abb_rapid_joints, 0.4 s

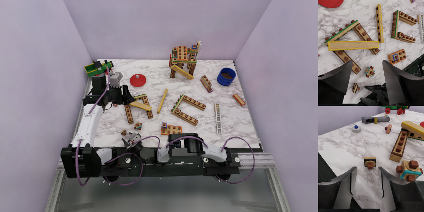R joints 89 139 65 77 45 -2, 127 232 47, 72 69 1, 69 -72 -1, 48. L joints 1 67 55 -33 35 -1, 297 216 199, 59 -55 -58, -37 -83 41, 66. Camera -161 69 939, 48 -3 -87, -1 -100 2
T_ROB_R: MoveAbsJ [89.4,139.3,65.1,76.6,45.4,-1.6], vmax, fine, tool0;
T_ROB_R: g_MoveTo 48.1;
T_ROB_L: MoveAbsJ [0.8,66.5,55.1,-33.4,34.6,-0.7], vmax, fine, tool0;
T_ROB_L: g_MoveTo 65.8;

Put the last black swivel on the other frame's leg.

T_ROB_R: MoveAbsJ [87.2,143.8,68.9,76.1,43.2,-1.6], vmax, fine, tool0;
T_ROB_R: g_MoveTo 47.1;
T_ROB_L: g_MoveTo 65.0;
